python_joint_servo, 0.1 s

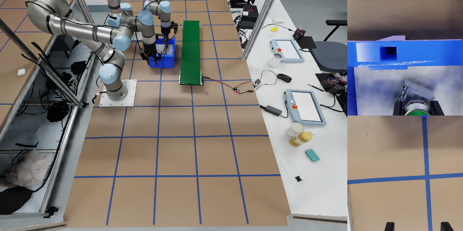R joints 85 -122 132 -101 -91 -91, 274 -269 206, -1 0 -100, 100 -7 -1, 49. L joints -113 -96 -123 -52 91 -19, 357 79 87, -1 0 -100, -7 -100 0, 30. Camera 429 -1117 995, -1 49 -87, 100 0 -2
right.servo_j([1.487, -2.127, 2.302, -1.764, -1.580, -1.582])
right.gripper.move(0.049)
left.servo_j([-1.976, -1.677, -2.151, -0.900, 1.580, -0.340])
left.gripper.move(0.030)

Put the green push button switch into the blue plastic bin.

right.gripper.move(0.050)
left.servo_j([-1.975, -1.677, -2.151, -0.900, 1.580, -0.340])
left.gripper.move(0.056)
